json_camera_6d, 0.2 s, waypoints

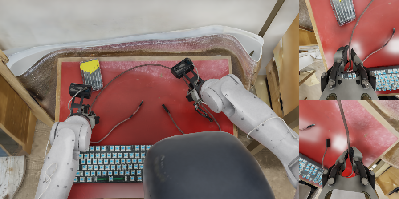R 145 -29 1281, -27 -5 96, 80 -57 19, 5. L -205 48 1272, 5 -23 97, 99 10 -3, 4. Camera 1284, 0 -32 -95
{"right": {"position": [0.145, -0.029, 1.281], "rotation": [-0.543, -0.818, -0.190, 0.796, -0.574, 0.191], "gripper": 0.005}, "left": {"position": [-0.205, 0.048, 1.272], "rotation": [0.089, -0.969, -0.231, 0.995, 0.098, -0.027], "gripper": 0.004}}

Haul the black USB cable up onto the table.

{"right": {"position": [0.146, -0.024, 1.302], "rotation": [-0.553, -0.820, -0.149, 0.797, -0.573, 0.192], "gripper": 0.000}, "left": {"position": [-0.210, 0.052, 1.284], "rotation": [0.084, -0.979, -0.187, 0.996, 0.090, -0.022], "gripper": 0.000}}
